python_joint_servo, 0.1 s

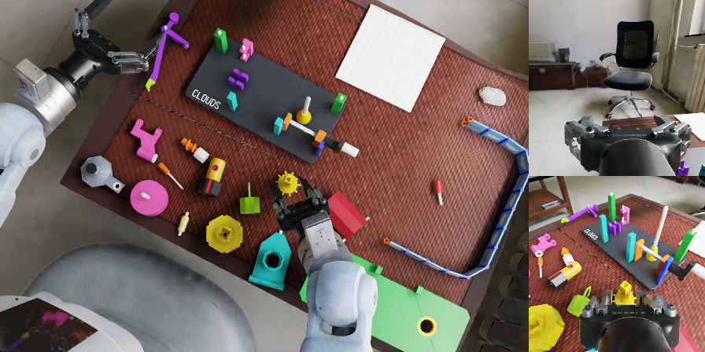R joints -69 55 16 106 8 -35 -32, 422 -138 44, 48 51 -71, 73 -69 0, 41. L joints 74 -80 -31 -115 -9 24 6, 540 200 214, 95 -17 -26, -18 -98 0, 103. Camera 266 -169 1118, 13 7 -99, 45 -89 0
right.servo_j([-1.211, 0.954, 0.280, 1.851, 0.147, -0.610, -0.556])
right.gripper.move(0.041)
left.servo_j([1.286, -1.389, -0.537, -2.005, -0.163, 0.415, 0.109])
left.gripper.move(0.103)

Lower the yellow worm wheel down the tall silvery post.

right.servo_j([-1.202, 0.939, 0.264, 1.845, 0.170, -0.605, -0.537])
right.gripper.move(0.000)
